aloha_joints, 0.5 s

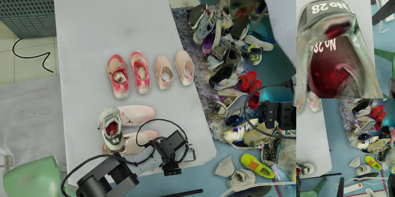R joints -12 77 98 -84 -6 -10, 276 -352 419, 47 0 -88, -1 -100 -1, 98. L joints -57 129 73 -14 13 28, 211 -88 39, -1 -39 -92, -100 -4 3, 96. Camera 98 32 1052, 35 -3 -93, -7 -100 0
[-1.002, 2.259, 1.268, -0.246, 0.224, 0.489, 0.98, -0.218, 1.344, 1.710, -1.460, -0.106, -0.182, 1.00]

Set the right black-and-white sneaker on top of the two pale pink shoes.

[-1.008, 2.315, 1.320, -0.204, 0.204, 0.460, 0.99, -0.218, 1.344, 1.710, -1.460, -0.106, -0.182, 1.00]
